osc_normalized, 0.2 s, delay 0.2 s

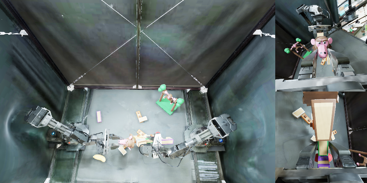R -45 -73 171, 46 54 -71, 86 -8 50, 31. L -66 92 226, -2 -99 -11, -86 8 -50, 29. Camera -223 8 1241, 45 -1 -89, 1 -100 2

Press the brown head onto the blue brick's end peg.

[0.000, 0.000, 0.000, 0.000, 0.000, 0.000, 1.00, 0.003, -0.002, -0.001, 0.000, 0.000, 0.000, 1.00]
